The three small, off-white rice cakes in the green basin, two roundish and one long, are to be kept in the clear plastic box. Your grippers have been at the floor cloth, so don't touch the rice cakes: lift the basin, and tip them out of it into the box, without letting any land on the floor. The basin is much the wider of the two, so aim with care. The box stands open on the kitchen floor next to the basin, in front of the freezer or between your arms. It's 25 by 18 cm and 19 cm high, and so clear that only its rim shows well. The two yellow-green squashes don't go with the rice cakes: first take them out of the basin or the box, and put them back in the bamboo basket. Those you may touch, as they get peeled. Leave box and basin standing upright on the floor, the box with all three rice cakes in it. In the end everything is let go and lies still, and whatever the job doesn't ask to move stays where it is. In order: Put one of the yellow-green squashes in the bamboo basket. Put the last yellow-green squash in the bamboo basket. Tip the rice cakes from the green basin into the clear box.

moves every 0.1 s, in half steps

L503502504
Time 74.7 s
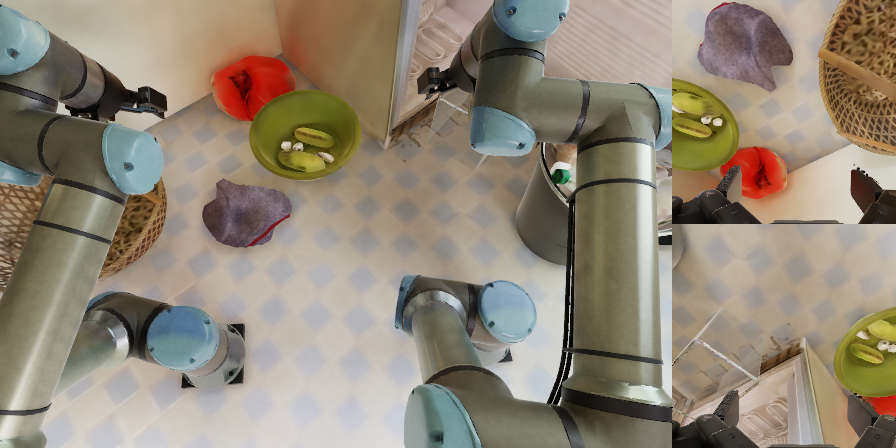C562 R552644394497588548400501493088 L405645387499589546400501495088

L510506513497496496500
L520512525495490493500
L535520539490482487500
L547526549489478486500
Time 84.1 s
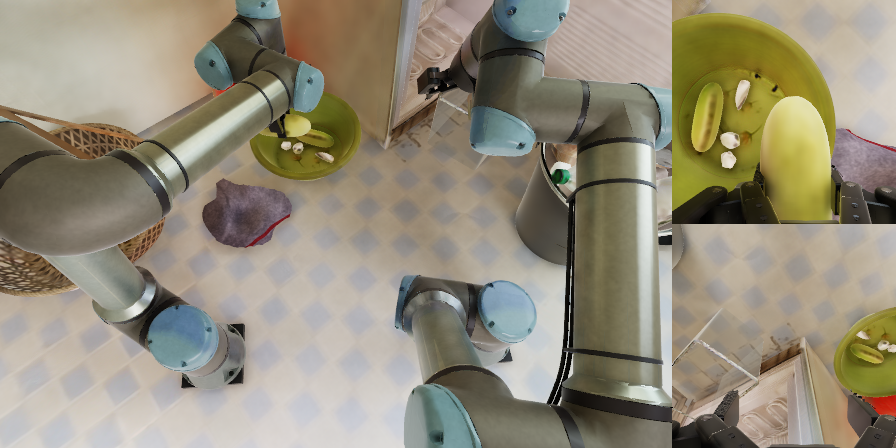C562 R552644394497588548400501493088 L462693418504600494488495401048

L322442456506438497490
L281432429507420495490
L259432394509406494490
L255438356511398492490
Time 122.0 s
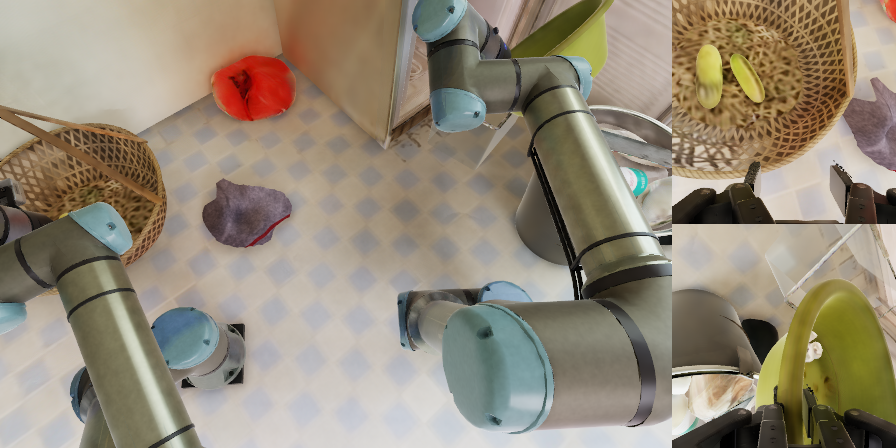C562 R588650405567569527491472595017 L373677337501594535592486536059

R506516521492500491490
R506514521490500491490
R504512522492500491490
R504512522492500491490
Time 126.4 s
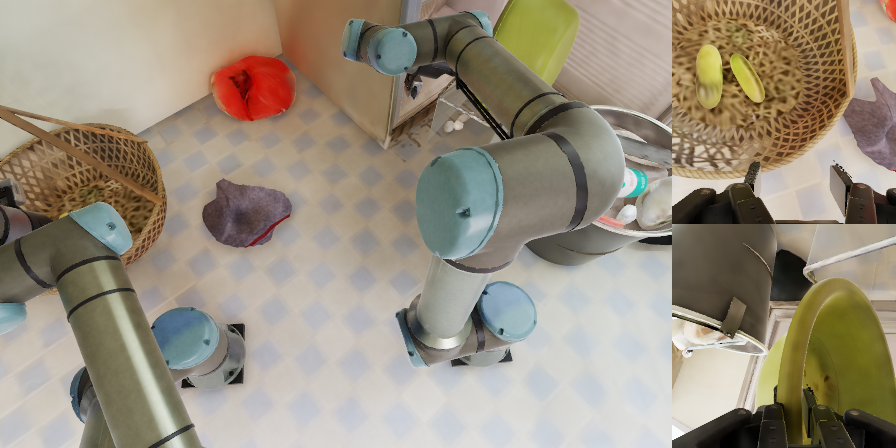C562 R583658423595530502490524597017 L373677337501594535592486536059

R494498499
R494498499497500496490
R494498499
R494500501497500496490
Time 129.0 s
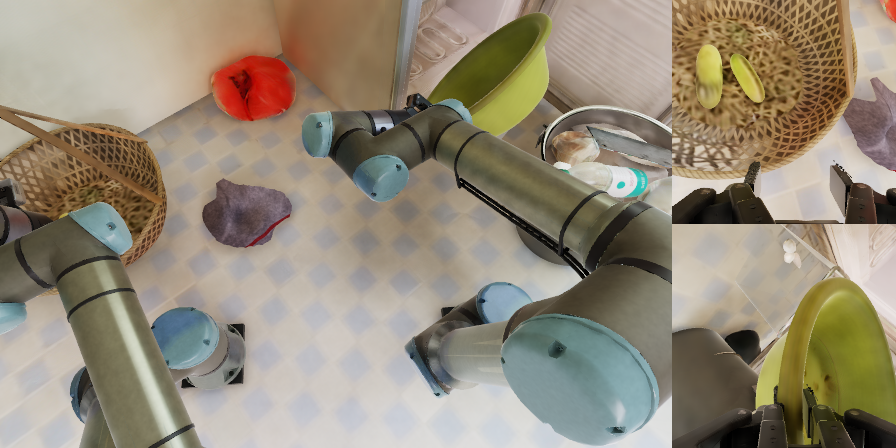C562 R553669393580542543492437577017 L373677337501594535592486536059

R392628423540486544490
R391636405541486550490
R399638389537486555490
R413636377532488560490
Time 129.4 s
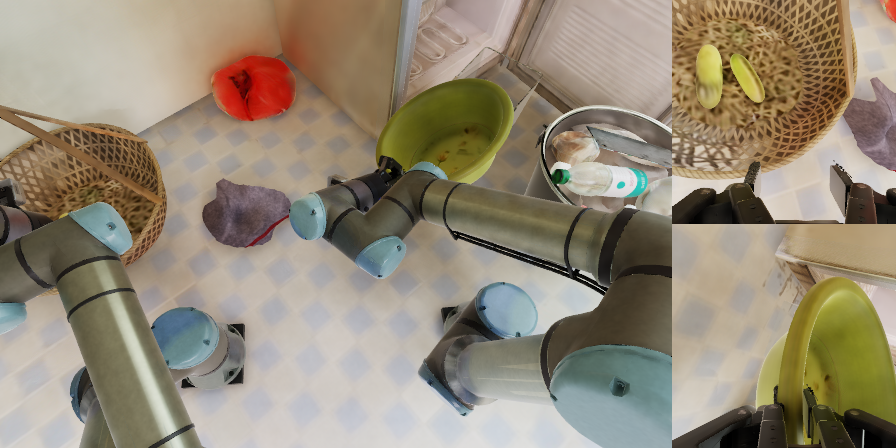C562 R533693375560552561510419558017 L373677337501594535592486536059

R430630372526488561490
R449614375520490558490
R467596386515490552490
R482578404509492545490
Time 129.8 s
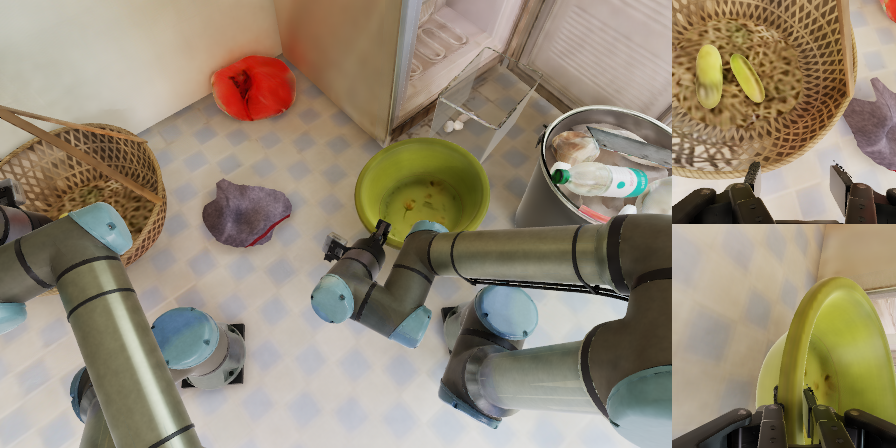C562 R525712356538560571533420550017 L373677337501594535592486536059

R492556426506494534490
R496534454502498522490
R499514480499500508490
R501504494
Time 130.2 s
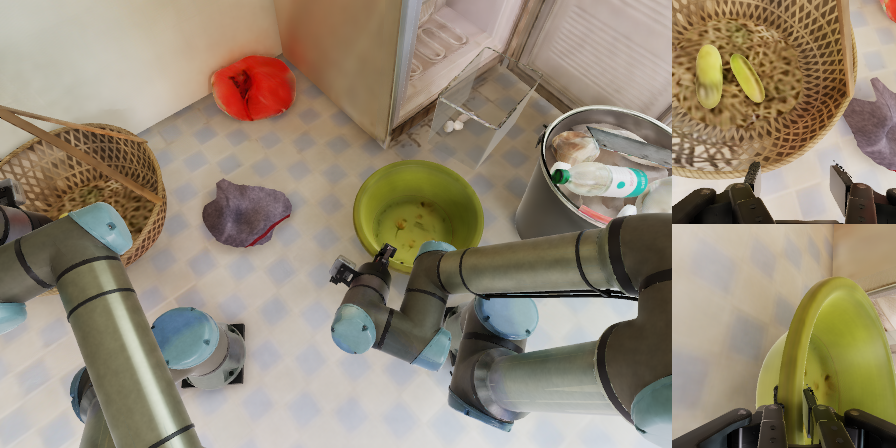C562 R524720346526564573544425550017 L373677337501594535592486536059

hold
hold
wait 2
R500504502502498502490
R498510502
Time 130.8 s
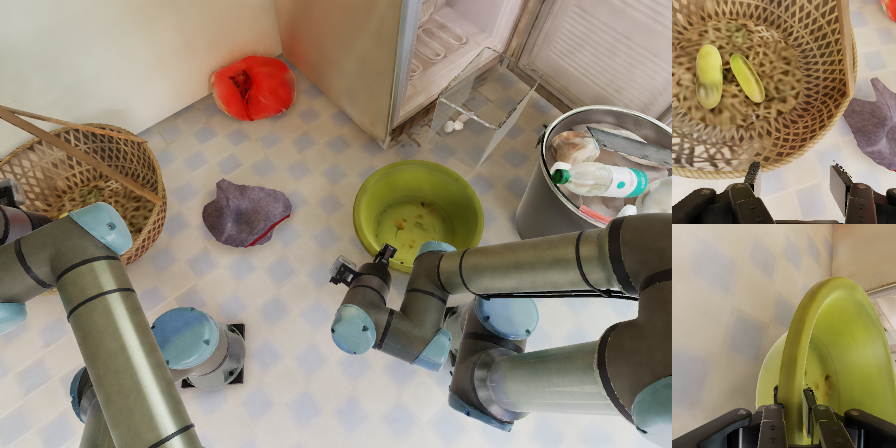C562 R524720346525563573545425549017 L373677337501594535592486536059

R500514500
R500512500
R502510500
R502510500
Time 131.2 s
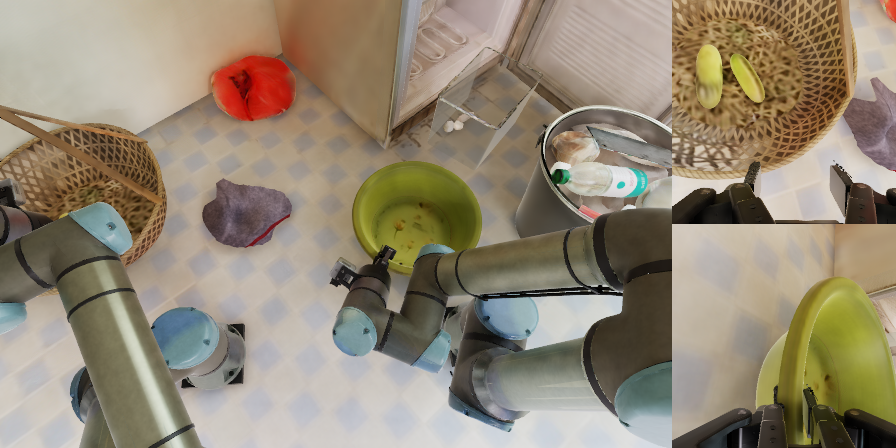C562 R523722346525563574544425549017 L373677337501594535592486536059

R502510500
R502508500
R502506500500500500539
R502506500500500500539
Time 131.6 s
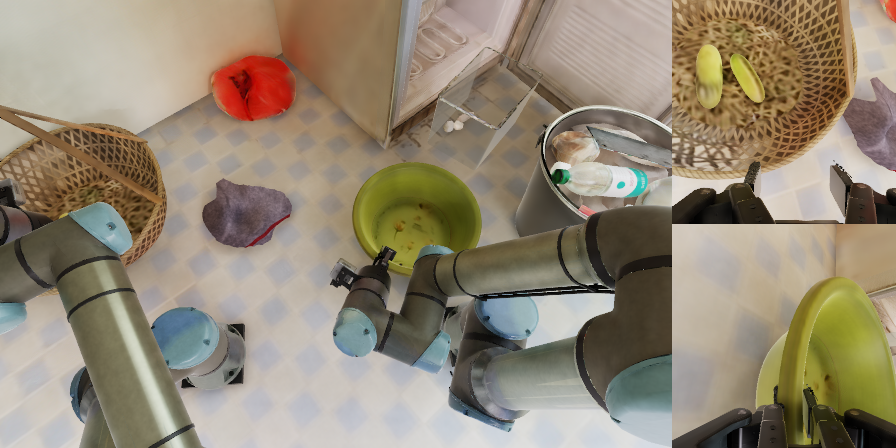C562 R523723346525563574545425549022 L373677337501594535592486536059

R502504500500500500539
R502504500500500500529
R502502500500500500518
R500502500500500500506
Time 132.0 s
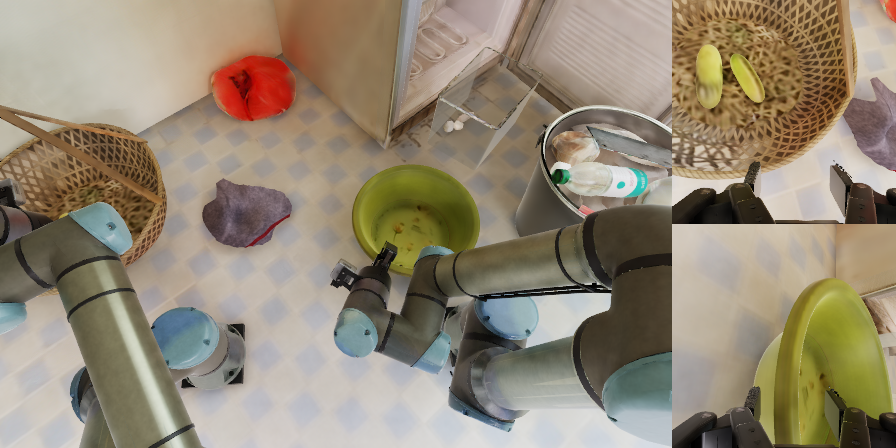C562 R523723346524563574545425549056 L373677337501594535592486536059

R499494492
R495488485
R494486487
R495494495
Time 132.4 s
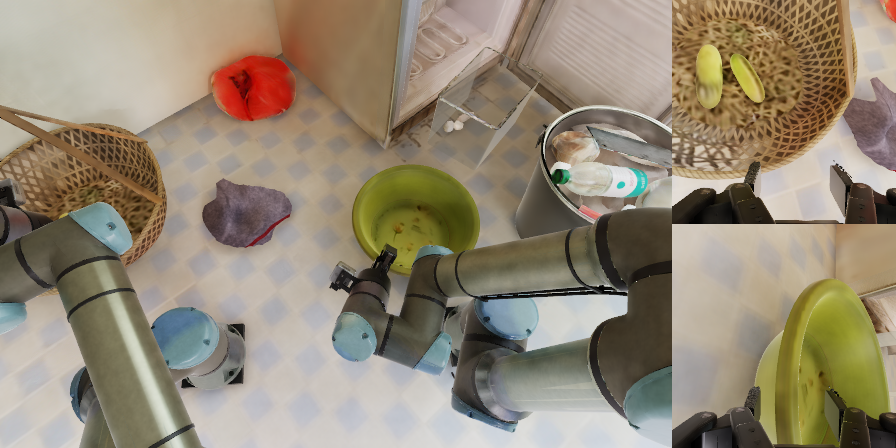C562 R523722344525563574544425549056 L373677337501594535592486536059

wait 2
R496498499
R489492492
R481486481
R473476472498500500500
